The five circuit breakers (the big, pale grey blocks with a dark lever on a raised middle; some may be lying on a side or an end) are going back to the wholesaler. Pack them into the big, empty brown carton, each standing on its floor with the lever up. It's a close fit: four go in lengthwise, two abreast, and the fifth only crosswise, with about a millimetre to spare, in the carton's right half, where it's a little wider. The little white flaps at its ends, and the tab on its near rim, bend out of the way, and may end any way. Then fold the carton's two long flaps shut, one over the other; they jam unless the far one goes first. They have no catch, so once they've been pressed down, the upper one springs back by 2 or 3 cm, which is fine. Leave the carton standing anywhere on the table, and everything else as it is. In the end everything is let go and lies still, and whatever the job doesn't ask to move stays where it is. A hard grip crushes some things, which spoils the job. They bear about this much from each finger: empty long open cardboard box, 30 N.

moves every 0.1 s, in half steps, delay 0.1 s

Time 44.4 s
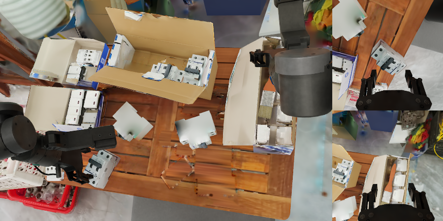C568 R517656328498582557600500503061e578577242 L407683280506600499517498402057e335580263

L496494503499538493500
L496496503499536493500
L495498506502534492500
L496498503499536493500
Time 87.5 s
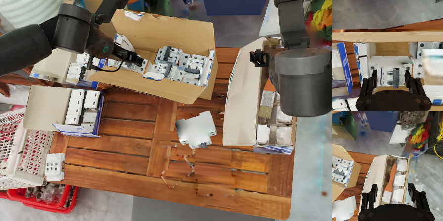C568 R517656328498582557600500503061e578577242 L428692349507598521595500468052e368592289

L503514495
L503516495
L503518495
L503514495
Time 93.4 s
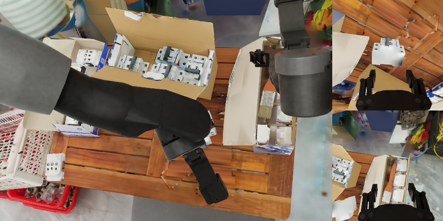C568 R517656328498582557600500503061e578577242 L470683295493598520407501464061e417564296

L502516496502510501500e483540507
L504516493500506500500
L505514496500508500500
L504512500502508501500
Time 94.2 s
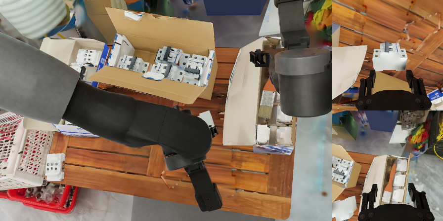C568 R517656328498582557600500503061e578577242 L470687294494597523403500475061e415572297

L500498504
L500498504
hold
hold
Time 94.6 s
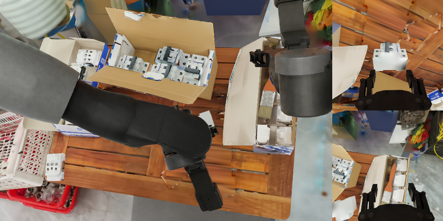C568 R517656328498582557600500503061e578577242 L470687294494597523403500474061e414573297

hold
L498530499
L497554496
L495550493e489558495
L498542495e482560495
L498542490
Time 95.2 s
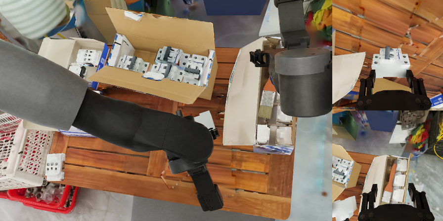C568 R517656328498582557600500503061e578577242 L470695295494597524403500474061e414580296

L499538493
L499530497
L499524497e480544492
L499518497e475544492
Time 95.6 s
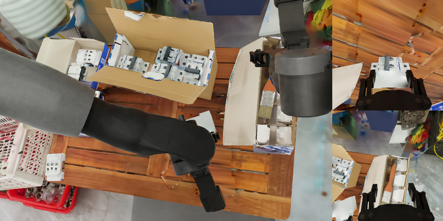C568 R517656328498582557600500503061e578577242 L470701294494597524403500474061e413587294

L498518490
L502514496
L501516498
L501516498e488528492
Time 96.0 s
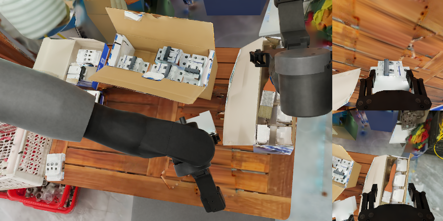C568 R517656328498582557600500503061e578577242 L470704294494597523404500473061e411593293

L499516497e487530491
L498510495
L499504497
hold
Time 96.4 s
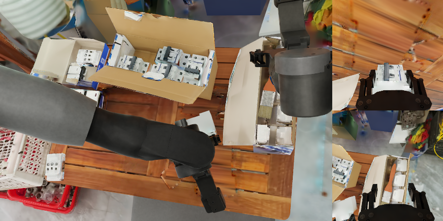C568 R517656328498582557600500503061e578577242 L470706294494597523404500474061e409597292

hold
L500500500500502500477
L500500500500502500477
L500500500500500500486
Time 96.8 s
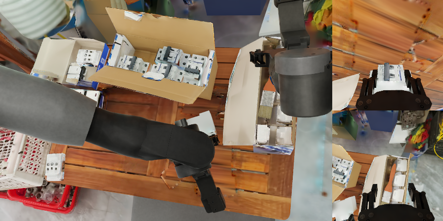C568 R517656328498582557600500503061e578577242 L470706294494597523403500474052e409597292

L500500500500500500487
L500500500500500500487
L500500500500500500487
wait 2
L490486493493496496490
L483472485485490494490
L483468489478482491490
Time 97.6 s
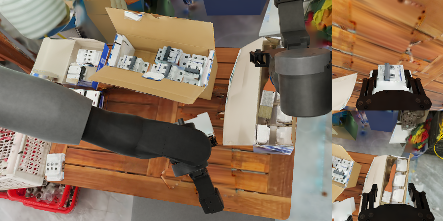C568 R517656328498582557600500503061e578577242 L468705292494598519404500472052e406596293

L489470495472478488490
L487474498473476486490
L490474497473476486490
L490478493472476484490
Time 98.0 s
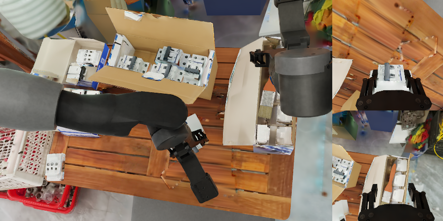C568 R517656328498582557600500503061e578577242 L465700290501600500410500457052e394595294

L490480493473476482490
L488484494473476482490
L490484493474476480490
L489484495474476480490
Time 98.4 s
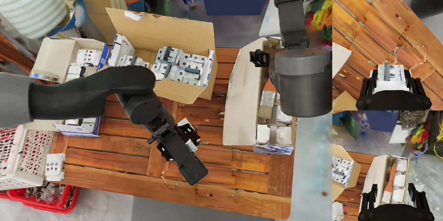C568 R517656328498582557600500503061e578577242 L462696288515597481418501442052e381597291

L488484494476476481490
L487486495477476479490
L488488494479476476490
L488490494479476476490
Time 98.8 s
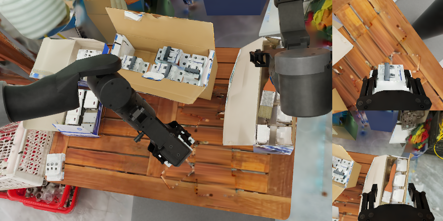C568 R517656328498582557600500503061e578577242 L460693286533589468429501429052e369599286

L486492493479476476490
L487492495481476477490
L484492496481476477490
L487496495482476473490
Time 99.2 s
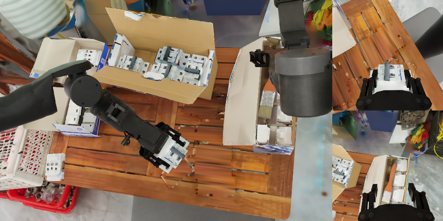C568 R517656328498582557600500503061e578577242 L457691284554576463442501418052e359602278

L484502496485476472490
L483504494487476473490
L483504494487476473490
L483504494486476470490
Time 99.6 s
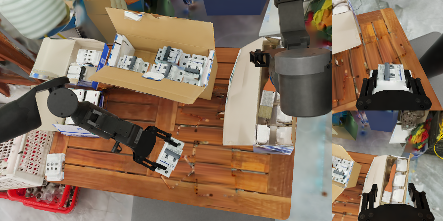C568 R517656328498582557600500503061e578577242 L455691283574559467457502410052e352605270

L483506494488476471490
L488506496492486485490
L491504495493488487490
L496496500492484480490
